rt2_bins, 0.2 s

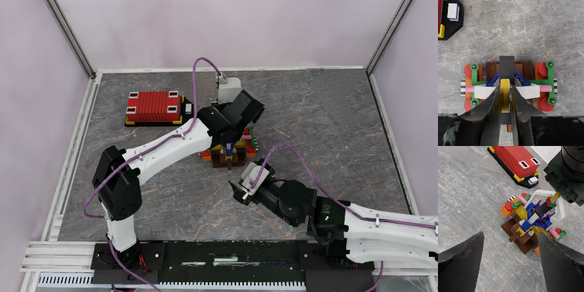R 164 -21 241, 67 73 -13, 73 -60 33, 60. L 360 8 201, 81 5 -58, 6 -100 0, 9. Camera -172 6 956, 50 3 -86, 1 -100 -3

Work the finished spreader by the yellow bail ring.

0 128 128 128 128 128 128 72 128 128 130 127 126 129 255
